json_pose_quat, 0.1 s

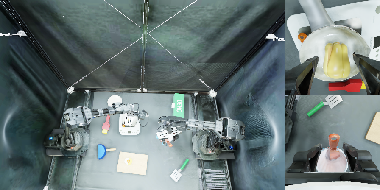R -7 -185 147, -36 -13 -93, -29 96 -2, 51. L 172 92 60, 0 1 -100, -100 10 0, 61. Camera -206 16 1263, 43 -2 -90, 2 -100 3
{"right": {"position": [-0.007, -0.185, 0.147], "rotation": [0.189, 0.143, -0.971, 0.039], "gripper": 0.051}, "left": {"position": [0.172, 0.092, 0.060], "rotation": [0.002, -0.672, 0.740, 0.002], "gripper": 0.061}}

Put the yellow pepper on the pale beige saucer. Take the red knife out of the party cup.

{"right": {"gripper": 0.050}, "left": {"position": [0.173, 0.092, 0.063], "rotation": [0.000, -0.678, 0.735, -0.005]}}
